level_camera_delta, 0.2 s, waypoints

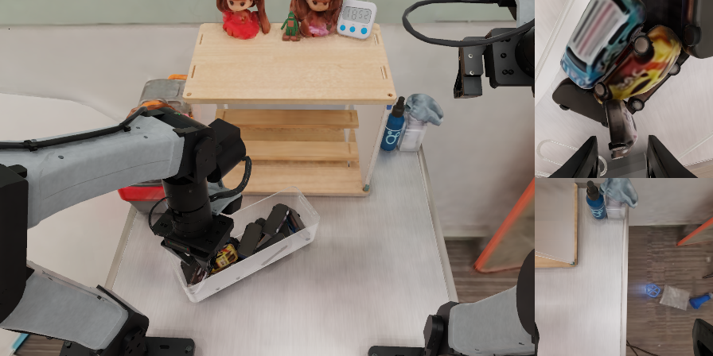R 290 342 416, 2 88 47, 100 -1 -3, 98. L -117 586 303, -1 99 -15, 91 -5 -41, 32. Camera 661, -1 78 63, 100 2 0

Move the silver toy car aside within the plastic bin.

R500500500 L500508499500500500499
